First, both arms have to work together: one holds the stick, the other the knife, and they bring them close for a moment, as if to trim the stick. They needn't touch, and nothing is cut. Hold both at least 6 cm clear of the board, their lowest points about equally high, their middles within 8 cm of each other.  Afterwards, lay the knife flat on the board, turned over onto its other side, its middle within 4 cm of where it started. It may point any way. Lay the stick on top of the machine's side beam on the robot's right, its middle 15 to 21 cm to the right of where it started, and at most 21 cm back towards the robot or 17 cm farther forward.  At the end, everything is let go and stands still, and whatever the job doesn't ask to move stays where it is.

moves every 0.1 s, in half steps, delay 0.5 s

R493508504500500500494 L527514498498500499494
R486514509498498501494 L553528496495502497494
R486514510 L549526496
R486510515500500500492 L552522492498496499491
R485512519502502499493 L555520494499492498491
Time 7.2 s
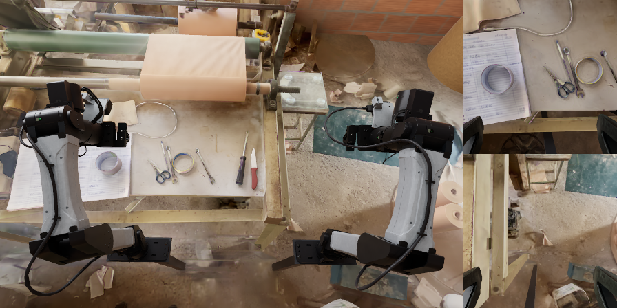C562 R597654348503587548600499497098 L412660350502591541600499499099

R481518520500500500500 L569528492499494498495
R487514519 L548520494499492498500
R487512521502502499490 L543520495499490498491
R484516522502502499490 L551522497499490498491
R478522523500502500495 L565532495497492497495
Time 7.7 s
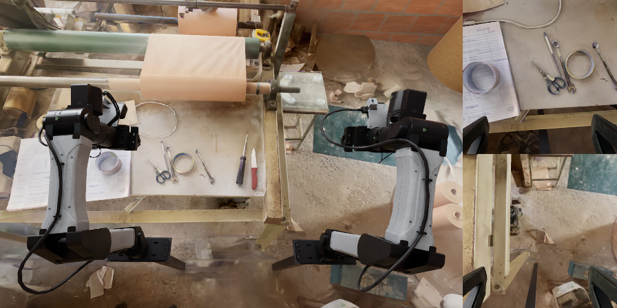C562 R594656348501589546600499499086 L423666349504593536600498495085

R484516522 L551524495499492496500
R484516524501502502489 L547524498499488498491
R482518524502502499489 L554530498498488499491
R477524526500500500494 L568538498496492499495
R480518523 L550534499495492497500
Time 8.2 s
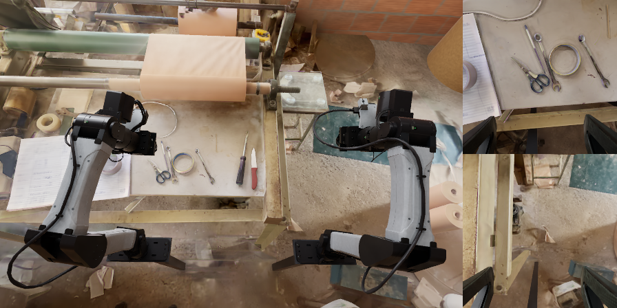C562 R590660350501590544600499501076 L437673348507594532600496492076

R482518524500502500489 L549534502495490497491
R480520525502502499489 L554534500496490499491
R475524527500502500494 L568542498494492500495
R482520522 L552536499494492500500
R482518524501502502489 L548536500496490499491
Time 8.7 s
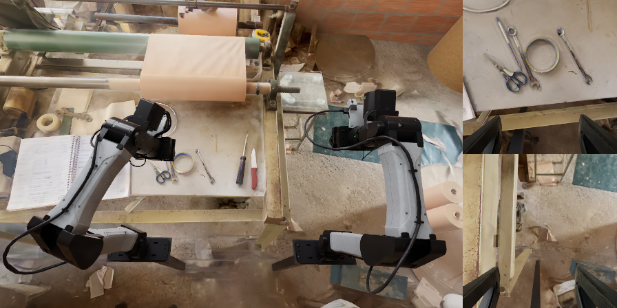C562 R586664353500591542600499502066 L450679346508595529599494491067

R480520525500502500489 L554534500496492499491
R473524527500500500494 L568542498494494500495
R477522522 L554536498494494500500
R481522520500502500489 L552534501496492499491
R480520523500502500489 L556532500497492497491
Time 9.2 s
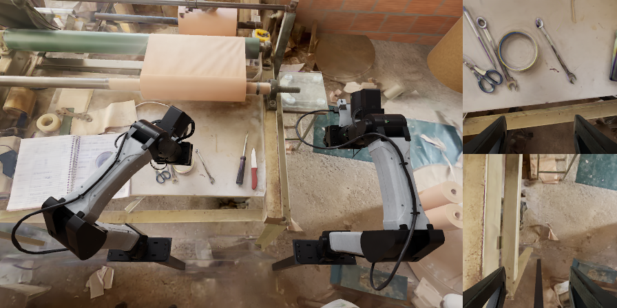C562 R582668355500591541600499503050 L461685345509596526599492492055

R475524527500502500495 L570538497495494497495
R480522523 L556530500495496497500
R479522521500502500491 L559528501495494497493
R480520523500502500491 L566522503496494495493
R474526525500500500495 L582526500496496493500
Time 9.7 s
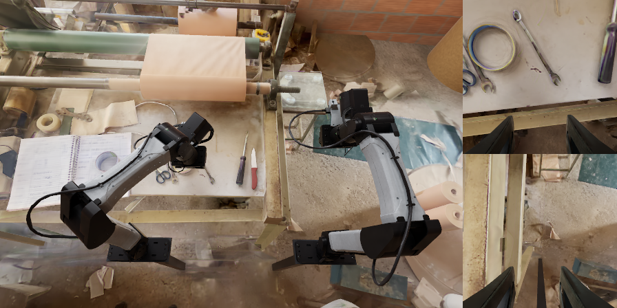C562 R578672358499592539600499504035 L474692344510597522599491493042

R479522521 L564522497496498495500
R479522521 L564524497494496495500
R477522522500502500500 L566524498494496495500
R472526523 L582532500492496494500
R479524519 L563528495493496496500
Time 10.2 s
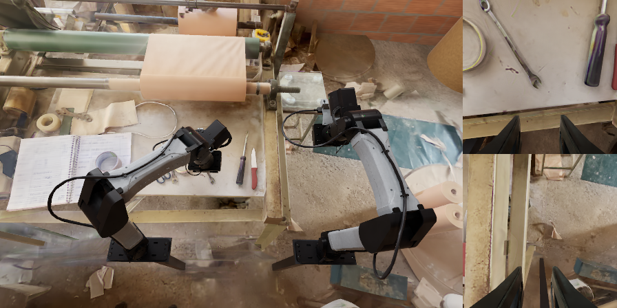C562 R573676361499593537600499505026 L486701343510598518599491492035

R479522521500500500500 L563528493493496496500
R479522521500500500500 L565526495493496496500
R475524522 L576528496493498496500
R479520519500500500500 L563528493493498496500
R482516518 L550526491493498498500
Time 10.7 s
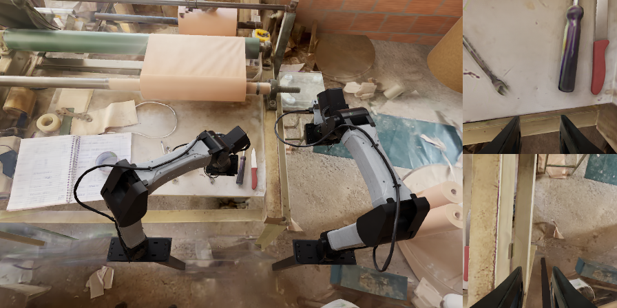C562 R569681364498594535600499507026 L500708343512598514599489492035

R486514515500502500500 L539520492493496498500
R486514515 L541516496493496498500
R486514515 L536516493494498500500
R488510514 L529516493494498500500
R489506512 L520514492
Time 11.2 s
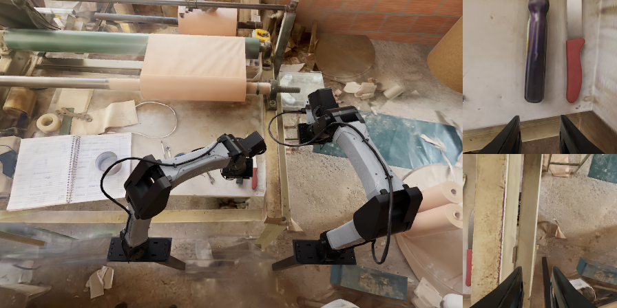C562 R566684366498594534600500508026 L511714342514598511599487492035

R491506511502500499500 L519512492
R491508511 L519512494
R491508511 L521512494
R491508511 L519512492
R492504509 L513510494
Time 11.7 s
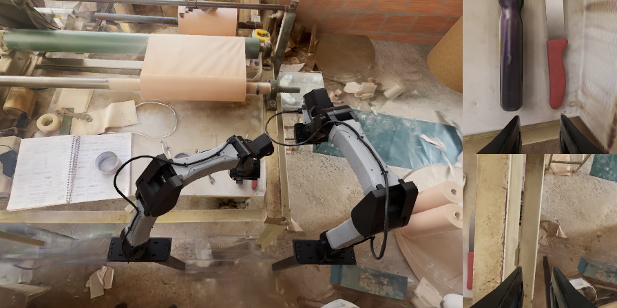C562 R564687368498594533600500508026 L518716342515598509599485492035

R494502508 L507506496
R494502508 L503504497
R494502508 L503504495
R495502506 L501504496
R497500505 L501504496
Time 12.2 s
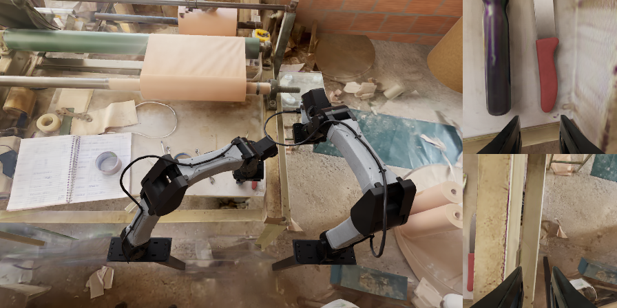C562 R563687368497594533600500508026 L521718342516598509599485492035

L501504496
L498504494
L498504494
L496502495
L497502497
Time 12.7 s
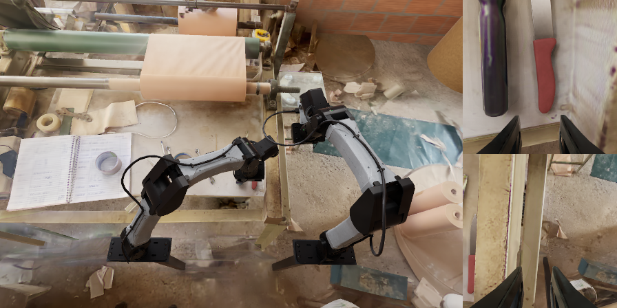C562 R562688369498594533600500508026 L521718342516598509599485493035

hold
hold
hold
L510520505498498501500
L517536509
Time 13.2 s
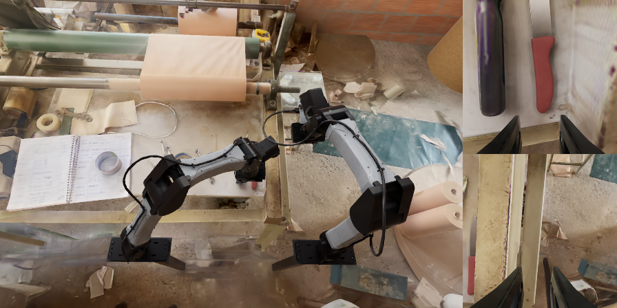C562 R562688369498594534600499508026 L522718341515598508599485493035

L517536509
L515536508
L517526507503498495500
L517522509504496493500
L515524508503496495500
L507522504
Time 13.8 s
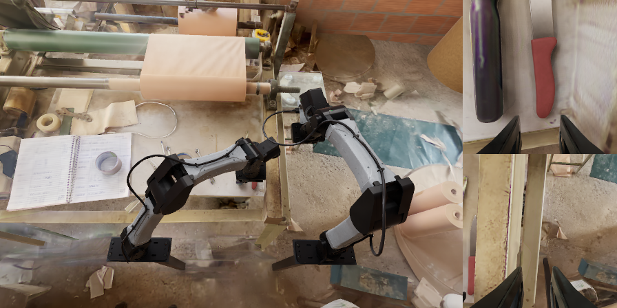C562 R562688369498594534600499508026 L522723341513599506599488494035

L502526501
L502524499
L502524499
L499528498
L498530499
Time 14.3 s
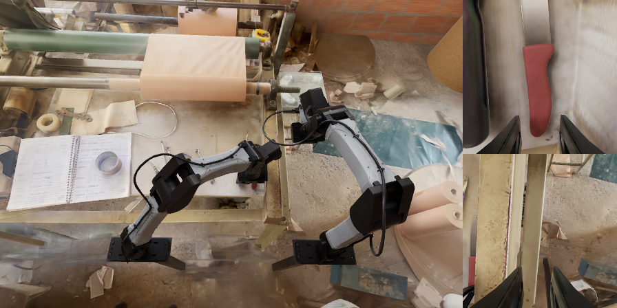C562 R562688369498594534600499508026 L525727343515599507599486496035

L496524499
L498518499
L498512499
L498512499
L498512499
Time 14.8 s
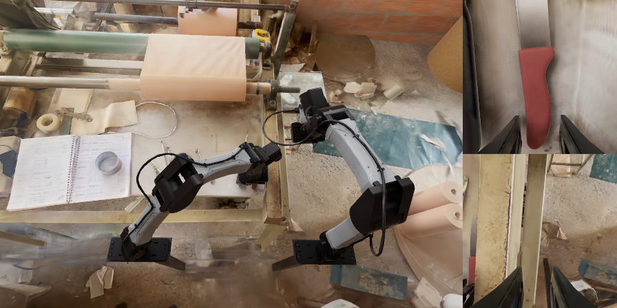C562 R562688369498594534600499508026 L525730343515599507599485496035

L498512499
L498512499
L498510499
L498512499
L498510499
L498512499
L498512499
L498512499
L498510499500500500465
L498510499500500500465
L498510499500500500479
L498510499500500500479
L498510499500500500479
L498486499
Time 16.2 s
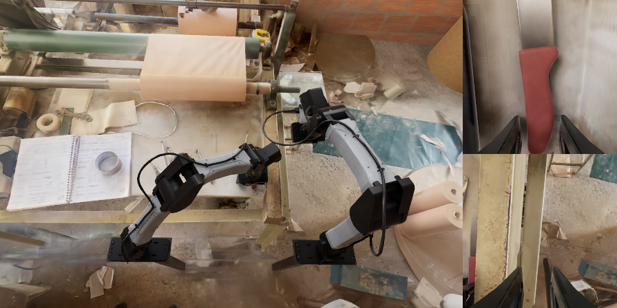C562 R562688369498594534600499508026 L525731343515599508599486496022

L496464499
L487436500500500494490
L482406503500498487490
L479388506502498480490
R482504503 L460382512504498472490
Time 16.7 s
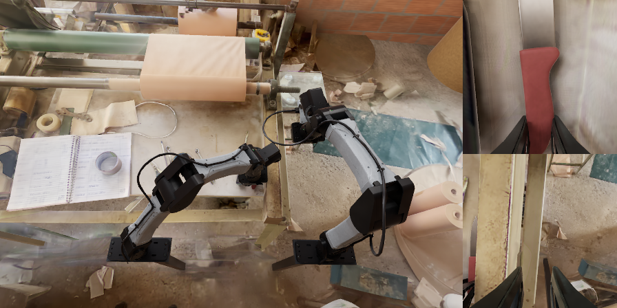C562 R562688369498594534600499508026 L525731343515599508599485496022

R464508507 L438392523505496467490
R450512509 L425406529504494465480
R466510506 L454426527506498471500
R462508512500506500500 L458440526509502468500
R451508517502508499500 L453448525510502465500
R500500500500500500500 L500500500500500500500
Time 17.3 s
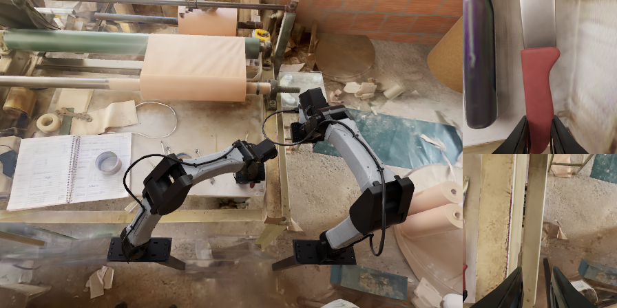C562 R560688370497594533600500509026 L519720341522597507598478499000

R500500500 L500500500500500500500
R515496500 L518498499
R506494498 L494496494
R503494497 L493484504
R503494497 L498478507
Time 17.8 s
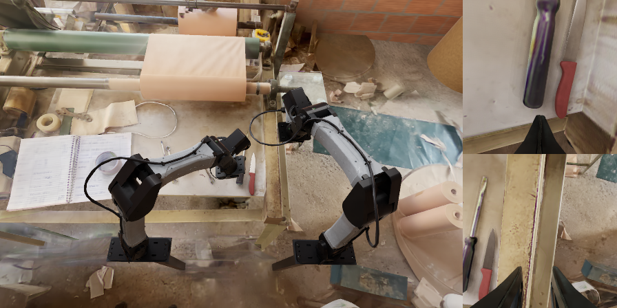C562 R549690371496595532599500512026 L505716344532594507594468505000

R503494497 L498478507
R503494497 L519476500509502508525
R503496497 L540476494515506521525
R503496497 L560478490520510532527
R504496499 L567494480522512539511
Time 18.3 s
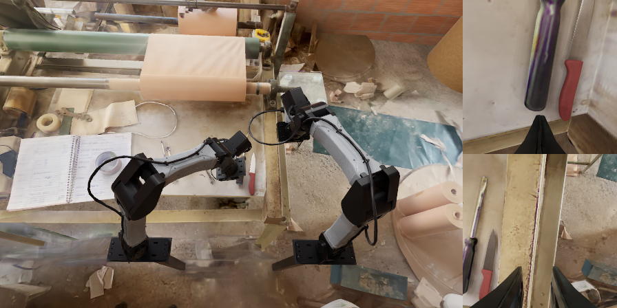C562 R551690371497595532600500510026 L508718342531595505595469503000

R502496499 L539532478518508547506
R502496499 L511550488518504545500
R502496499 L491546499514500538500
R502496499 L483538505510498526500
R502496499 L485528513509496514500
R501496498 L491524513507498508500
